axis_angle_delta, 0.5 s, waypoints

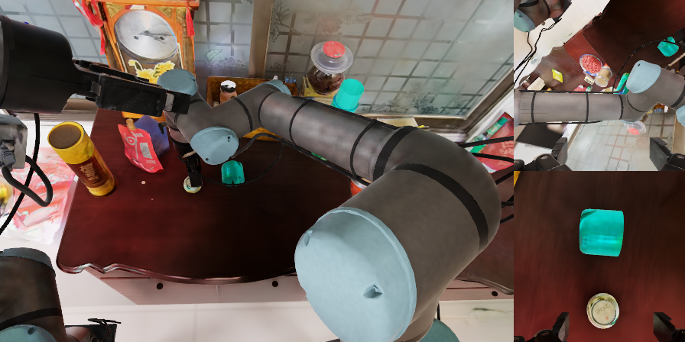R 440 103 191, -3 -3 -100, -99 -17 3, 88. L 272 90 658, 36 -72 -59, 64 65 -40, 87. Camera -10 14 959, 51 -8 -86, -3 -100 8

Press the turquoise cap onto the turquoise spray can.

right position: 0.5 -0.5 -0.1; rotation: -0.15 0.26 -0.95 5.5
left position: 0.0 0.0 0.0; gripper: 8.8
